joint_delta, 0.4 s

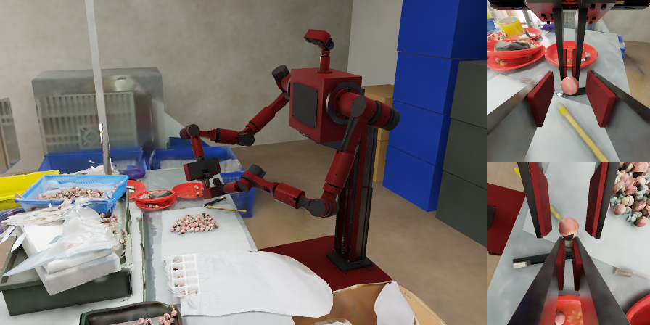R joints 147 -103 -87 -47 15 106 -91, 526 -61 72, -10 40 -91, 97 25 0, 7. L joints -113 -85 147 -88 -50 36 32, 519 -33 83, 23 -87 -43, -97 -25 0, 35. Camera 989 1676 868, -32 -88 -34, -94 34 0

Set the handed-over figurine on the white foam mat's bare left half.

R500500500500500500500493 L503497495500501504502495
